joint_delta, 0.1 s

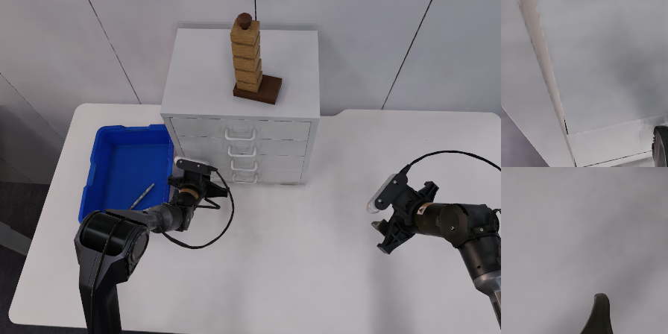R joints 5 68 -55 12 55 -51, 279 -245 263, 38 24 -89, 75 -65 14, 57. L joints -18 121 -51 -6 -31 3, 464 171 84, 79 -19 -58, -23 -97 -1, 0. Camera 1 7 1014, 46 4 -89, 2 -100 -4

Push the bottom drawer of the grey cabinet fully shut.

R500500500500500500501 L505506475509520492500
